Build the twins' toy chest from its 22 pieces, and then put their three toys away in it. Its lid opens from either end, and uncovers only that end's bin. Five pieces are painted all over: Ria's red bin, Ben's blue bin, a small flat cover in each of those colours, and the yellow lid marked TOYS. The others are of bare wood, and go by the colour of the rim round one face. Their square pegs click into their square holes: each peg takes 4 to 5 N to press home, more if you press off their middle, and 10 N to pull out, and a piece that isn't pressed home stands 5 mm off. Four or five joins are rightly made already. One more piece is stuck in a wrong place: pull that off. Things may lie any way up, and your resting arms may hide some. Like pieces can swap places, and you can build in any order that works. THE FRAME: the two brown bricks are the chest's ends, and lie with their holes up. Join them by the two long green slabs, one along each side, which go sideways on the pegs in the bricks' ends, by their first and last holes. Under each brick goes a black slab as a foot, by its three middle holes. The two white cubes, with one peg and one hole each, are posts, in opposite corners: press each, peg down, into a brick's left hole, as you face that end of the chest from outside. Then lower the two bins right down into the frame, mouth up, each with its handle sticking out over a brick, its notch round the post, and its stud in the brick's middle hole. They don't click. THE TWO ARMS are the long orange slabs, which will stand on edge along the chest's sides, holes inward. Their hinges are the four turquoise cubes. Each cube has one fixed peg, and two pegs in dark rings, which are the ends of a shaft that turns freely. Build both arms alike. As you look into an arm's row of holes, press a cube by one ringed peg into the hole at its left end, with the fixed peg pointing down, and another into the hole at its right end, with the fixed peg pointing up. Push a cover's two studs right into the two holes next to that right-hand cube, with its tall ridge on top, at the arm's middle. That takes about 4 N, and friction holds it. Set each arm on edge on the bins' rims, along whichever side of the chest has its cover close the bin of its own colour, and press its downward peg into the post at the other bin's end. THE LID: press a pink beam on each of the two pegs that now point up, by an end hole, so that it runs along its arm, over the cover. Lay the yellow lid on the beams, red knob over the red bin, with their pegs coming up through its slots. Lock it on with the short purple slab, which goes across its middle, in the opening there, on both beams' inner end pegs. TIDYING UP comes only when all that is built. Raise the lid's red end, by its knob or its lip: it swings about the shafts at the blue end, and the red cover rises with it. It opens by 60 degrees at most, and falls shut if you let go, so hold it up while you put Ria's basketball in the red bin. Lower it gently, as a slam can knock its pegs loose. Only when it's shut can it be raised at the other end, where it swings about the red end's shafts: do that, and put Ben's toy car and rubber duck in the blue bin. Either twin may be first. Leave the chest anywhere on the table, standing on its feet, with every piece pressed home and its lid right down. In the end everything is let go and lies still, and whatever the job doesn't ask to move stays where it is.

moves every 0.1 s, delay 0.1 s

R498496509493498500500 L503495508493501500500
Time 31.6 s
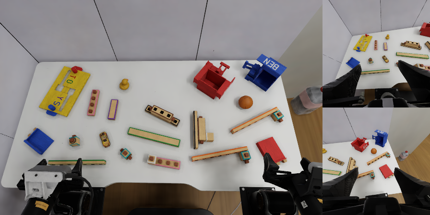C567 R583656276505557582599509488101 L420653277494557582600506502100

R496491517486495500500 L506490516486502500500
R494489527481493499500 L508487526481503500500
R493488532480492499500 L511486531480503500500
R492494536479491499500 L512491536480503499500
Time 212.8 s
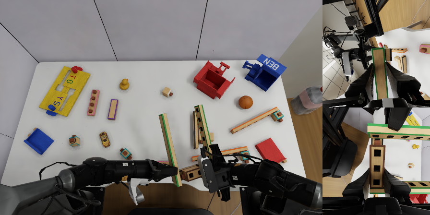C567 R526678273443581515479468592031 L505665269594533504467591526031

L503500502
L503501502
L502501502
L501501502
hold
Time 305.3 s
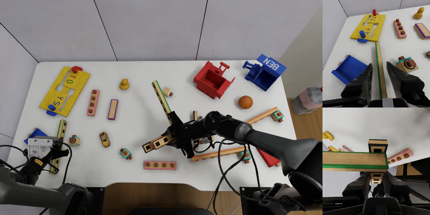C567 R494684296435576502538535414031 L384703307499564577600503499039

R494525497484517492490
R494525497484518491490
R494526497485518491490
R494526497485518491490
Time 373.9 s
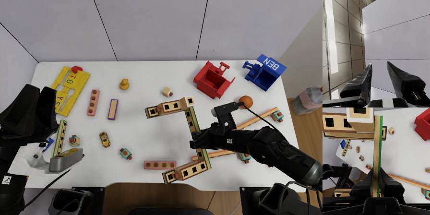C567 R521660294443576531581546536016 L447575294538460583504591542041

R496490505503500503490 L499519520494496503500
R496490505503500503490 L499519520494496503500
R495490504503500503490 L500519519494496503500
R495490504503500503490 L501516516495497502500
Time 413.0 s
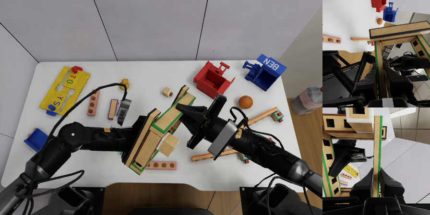C567 R503617303410479538539424552016 L495643287586550506542422546015

hold
hold
hold
hold
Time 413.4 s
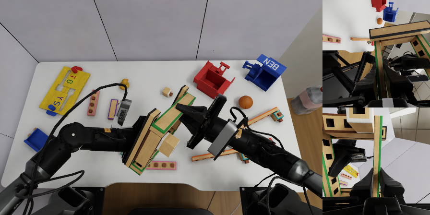C567 R503617303410479538539424552016 L495643286586550506542422546015

L499501501501500499490
L497502501502499498490
L498502500
L498502499502500499490
L498502499
L498502498
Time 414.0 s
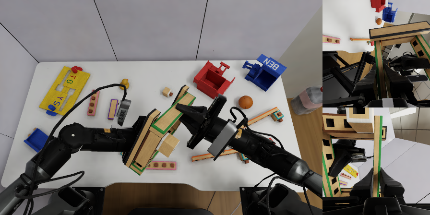C567 R503617303410479538539424551016 L495643287587549507541421546015

L498501499
L499501499500500501490
hold
hold
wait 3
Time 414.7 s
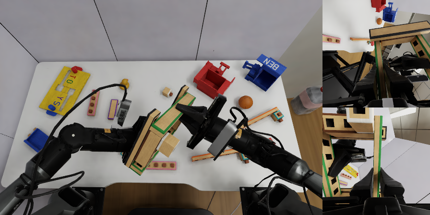C567 R503617303410479538539424552016 L495643287587549507541421546015

L496505498
L494509496500501499490
L494510496
L495510496
L495509496
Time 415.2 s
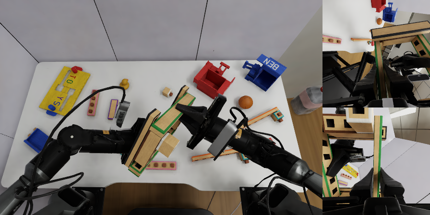C567 R503617303410479537539424552016 L494644286587549507541420545015

L496508497
L496507497
L497508500
L497509503
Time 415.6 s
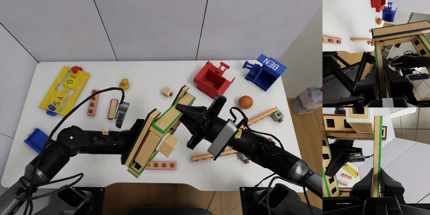C567 R503617303410479538539424552016 L494644286587548507540420544015

L497509503
L499508501
L501507500
L502506501
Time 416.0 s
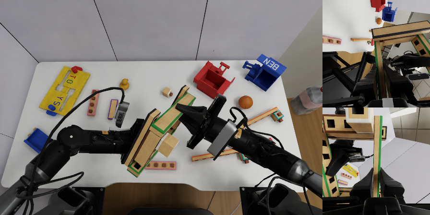C567 R503617303410480538539424552016 L494645286588548507540420544015

L503505501
L502504502
L501504502
L501504502
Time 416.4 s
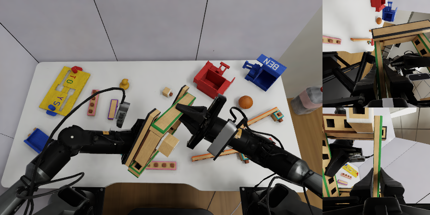C567 R503617303410480538539424552016 L494645286588548507541420544015

L501504502
L501504502
L501504502
L501504502
L501504501
L500502501
hold
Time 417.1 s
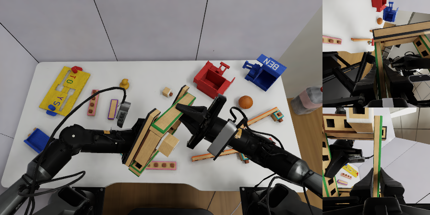C567 R503617303410480538539424552016 L494645286587548506541421545015

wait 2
L499500499499500501490
L498499497499501502490
L498498498
L499498498
L500498498
